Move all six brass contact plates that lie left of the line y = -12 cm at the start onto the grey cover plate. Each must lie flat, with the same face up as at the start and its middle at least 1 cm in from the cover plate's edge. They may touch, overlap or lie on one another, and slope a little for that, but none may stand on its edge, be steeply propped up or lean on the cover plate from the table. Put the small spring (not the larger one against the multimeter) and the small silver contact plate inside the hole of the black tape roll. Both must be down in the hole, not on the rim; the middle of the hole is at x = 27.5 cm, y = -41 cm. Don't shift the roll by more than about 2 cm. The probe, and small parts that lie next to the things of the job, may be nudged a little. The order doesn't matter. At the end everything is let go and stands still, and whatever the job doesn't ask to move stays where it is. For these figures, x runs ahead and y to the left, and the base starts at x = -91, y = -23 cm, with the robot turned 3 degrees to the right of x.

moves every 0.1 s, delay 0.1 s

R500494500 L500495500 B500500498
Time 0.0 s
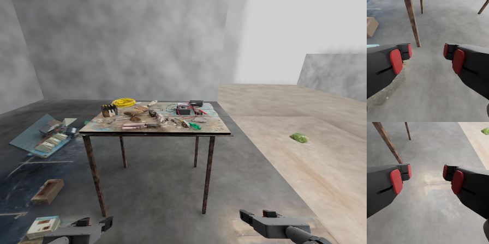C524 R600694396499567574600500501106e613638248 L390713393495567574600503503106e392639242 E500523

R499486502 L499488502
R499485501e520495507 L499487502
R499484502e525494508 L500487501
R500485501 L500486501
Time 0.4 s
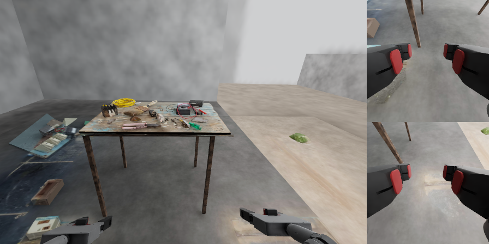C524 R600689395499568574600500500106e617636250 L390709392495567574600503504106e391639242 E500523

R500485501 L500486502
R498485501e519493509 L499487502
R498485502e523492510 L499488501
R500485502 L500487501
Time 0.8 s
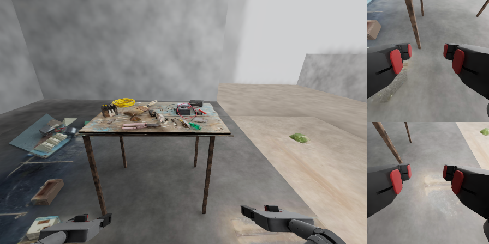C524 R600683395500568574600500500106e622635253 L390704392495567574600503504106e390639242 E500523

R500485501 L500487501
R499485501 L499487502
R498485501e513493510 L499487502
R498485501e515492510 L500486502
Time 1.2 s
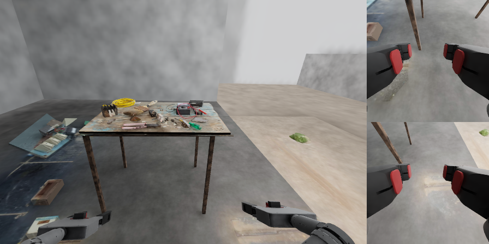C524 R600678395499568574600501500106e625633256 L390700392495568574600503504106e390639243 E500523

R500485501 L500486501
R500484502 L500486501
R499486501 L500487501
R498486501 L500487502
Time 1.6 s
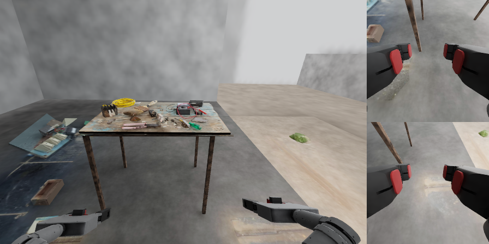C524 R600672396499568574600501500106e628631260 L390694392495567574600503504106e389639245 E500523

R498485501 L499487502
R499484501e508494510 L499487502
R499485501e509493510 L500487501
R499485501 L500486501
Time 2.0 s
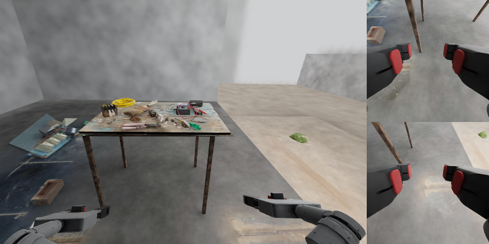C524 R601665396499568574600500500106e630629264 L390689392495567574600503504106e389638247 E500523

R499485501 L500486501
R498485501 L500487501
R499486501 L500487502
R499486501 L499487502
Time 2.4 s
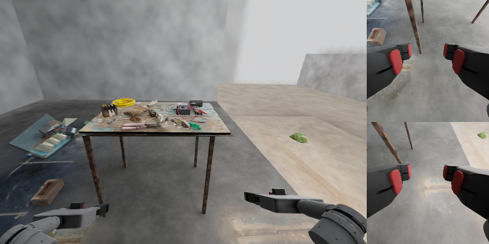C524 R600659396499568574600501500106e630627268 L390684392495568574600503504106e388638249 E500523

R498485501 L499486502
R498484501 L500486501
R499485501 L500486501
R499485501 L500487501
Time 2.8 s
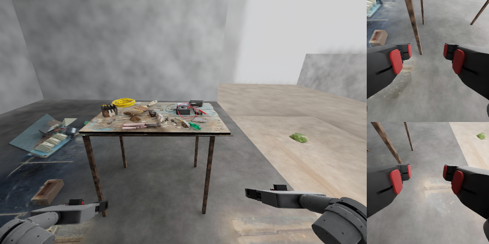C524 R601654396500568574600500500106e630626271 L390679393495567574600503504106e388638251 E500523

R498485501 L500487501
R498485501 L500486502
R499485501 L499487502
R499485501 L499487501
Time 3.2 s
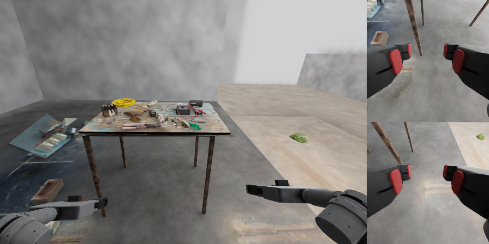C524 R601648396500568574600500500106e630623275 L390674393495568574600503504106e388637254 E500523

R498485501 L500486501e511490501
R498484501 L500485501e512488501
R499484501 L500485501
R499483501 L499485501
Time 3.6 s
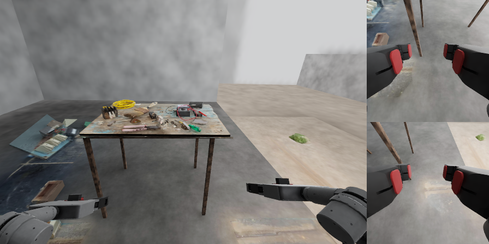C523 R600649396500568574600500500106e629625277 L390675394496568574600503503106e390639256 E500523

R498484500 L499485502
R498484500 L500485501
R498485501e505484502 L500486501
R499484501 L500486501
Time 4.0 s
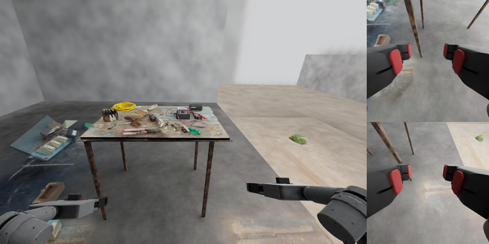C523 R599647397500568574600500500106e628624278 L389675395496567574600503503106e389639256 E500523

R499484501 L500485501
R499483501 L499485501
R499484501 L499485502
R498484501 L500485501e507488502
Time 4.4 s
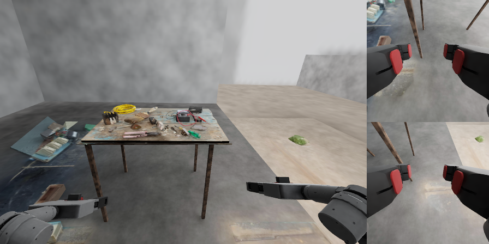C523 R601645398500568574600500499106e630622280 L391674397496567574600503502106e391638259 E500523

R499484501 L500485501e508488501
R499484500 L500485501
R499485500 L499486501
R498484501 L499486501
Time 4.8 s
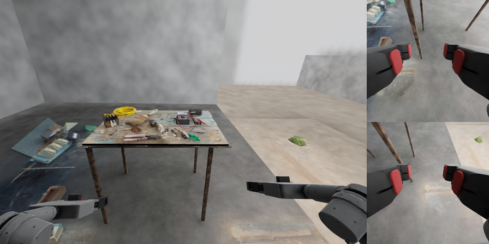C524 R600646396500568574600500500106e629623278 L390675394496568574600503502106e391639256 E500523

R499484501 L500486501
R499484501 L500485501
R499484501 L499485502
R499483501 L499485502
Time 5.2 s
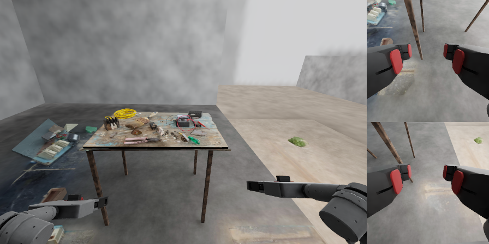C523 R599645391501568574600500499106e627622274 L389675391496568574600504502106e390639253 E500523

R499484501 L501485501e492485498
R498483501 L500485501e488484499
R498484500 L500486501
R499485500 L500486501
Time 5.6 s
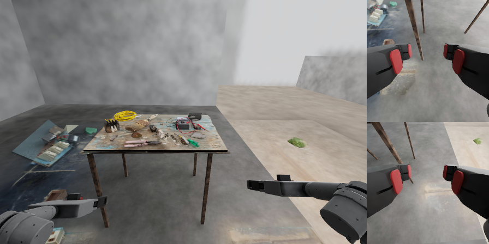C523 R600641394501568574600500498106e627619278 L389672396497567574600504501106e391636258 E500523

R499484501 L500485501
R499484501 L499485501
R499484501 L500485501
R498484501 L500485501
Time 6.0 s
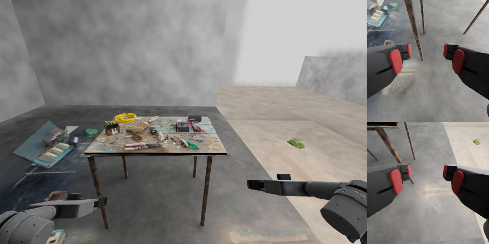C524 R603643395501568574600500499106e631622280 L392675395496568574600504502106e395640257 E500523

R499484501 L499485501
R499484500 L500485501
R499485500 L500486501
R499484501 L500486501
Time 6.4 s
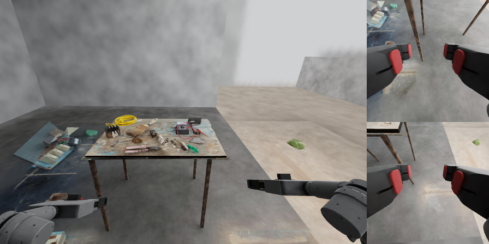C523 R600641396501568574600500499106e628620281 L390673396496568574600504502106e393638258 E500523

R499484501 L500486501
R499484501 L499485501
R498484500 L500485502
R498483501 L500485502
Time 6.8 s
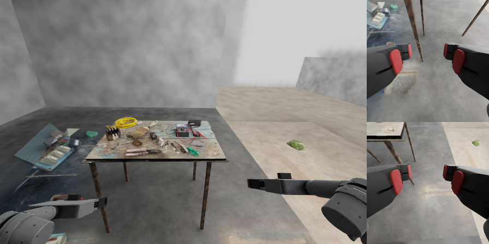C524 R601642395500568574600500499106e629621281 L390675394496568574600504502106e394640257 E500523

R498484501 L500485501e489485498
R499484501 L499485501e484484498
R499485501 L498486501
R499484500 L500486501
